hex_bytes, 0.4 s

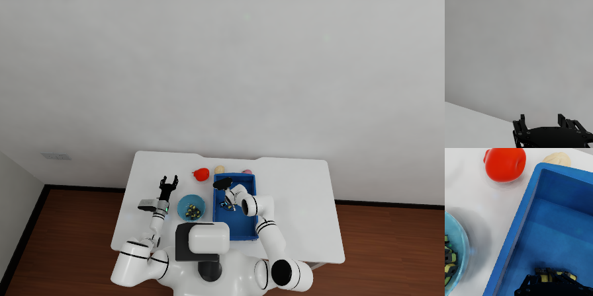R 37 1384 513, -8 97 23, 93 -1 38, 15. L -264 1263 610, 15 6 99, 92 -36 -12, 62. Camera 1417, 1 84 54, 100 -1 0

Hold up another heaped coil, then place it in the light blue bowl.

8A27C04948247907F5FFF800800800800800800000
